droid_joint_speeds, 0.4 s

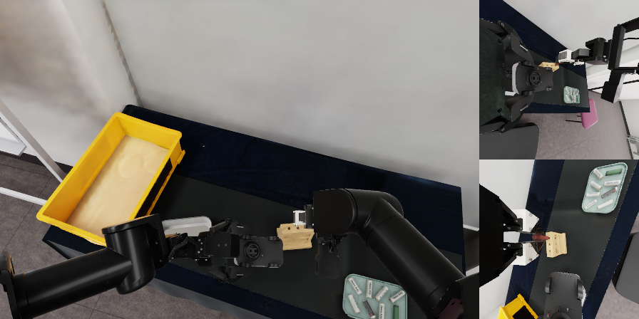R joints -65 -9 91 -45 77 -42 30, 606 -51 130, 36 7 -93, -28 96 -3, 21. L joints -23 45 -61 -93 14 15 -21, 445 70 193, 38 -63 -68, -93 -29 -25, 76. Camera 179 20 1058, 51 17 -84, 31 -95 0

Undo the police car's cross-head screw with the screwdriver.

[0.02, 0.00, 0.01, -0.02, 0.01, 0.03, 0.02, 0.37, 0.00, 0.00, 0.00, 0.00, 0.00, 0.00, 0.00, 0.57]
